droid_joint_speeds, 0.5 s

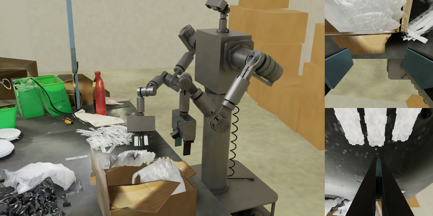R joints 142 -115 37 33 38 -66 -27, 447 -23 27, 10 33 -94, -96 29 0, 0. L joints -122 -88 107 -110 -15 139 -25, 396 412 194, 3 1 -100, 0 -100 -1, 82. Camera 949 1674 876, -32 -88 -34, -94 34 0

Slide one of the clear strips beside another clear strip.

[-0.01, 0.09, -0.19, 0.06, 0.17, 0.06, 0.03, 1.00, 0.00, 0.00, 0.00, 0.00, 0.00, 0.00, 0.00, 0.00]
